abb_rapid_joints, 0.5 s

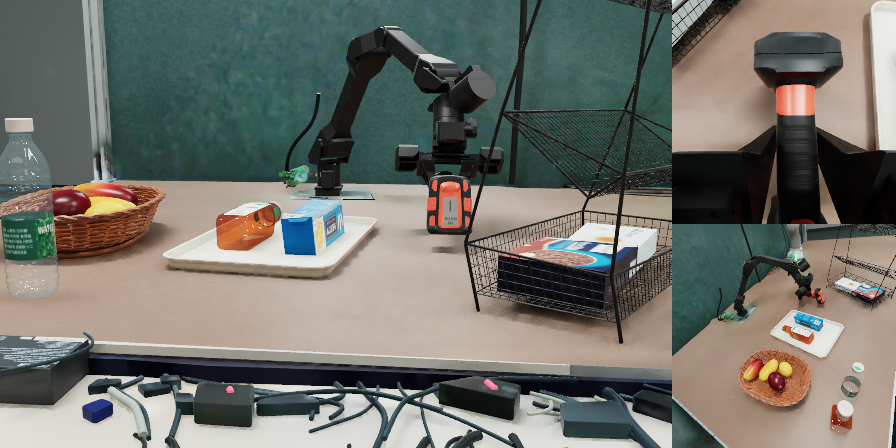R joints 35 127 100 -35 19 29, 468 258 75, 56 -1 -83, 0 -100 2, 29. Camera 1682 181 270, -98 -10 -20, -10 100 0
MoveAbsJ [34.9,126.8,100.0,-35.1,19.3,29.4], vmax, fine, tool0;
g_MoveTo 28.7;

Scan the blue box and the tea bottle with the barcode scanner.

MoveAbsJ [35.0,127.7,98.7,-32.8,19.1,29.7], vmax, fine, tool0;
g_MoveTo 0.0;
